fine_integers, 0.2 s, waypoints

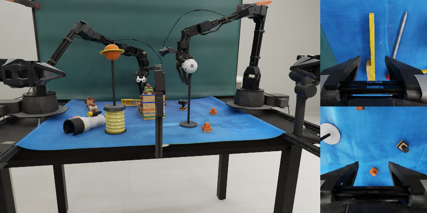R 1 -151 163, 1 0 -100, 100 1 1, 55. L 264 28 76, -2 0 -100, -99 11 2, 43. Camera -979 107 274, 96 -14 -22, -15 -99 0
150,-15139,16256,22035,22292,181,5535,26376,2845,7619,20908,-23292,-217,4327

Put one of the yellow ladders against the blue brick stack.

129,-15113,16281,22019,22314,197,5640,26292,2857,6628,21059,-23239,-136,1800
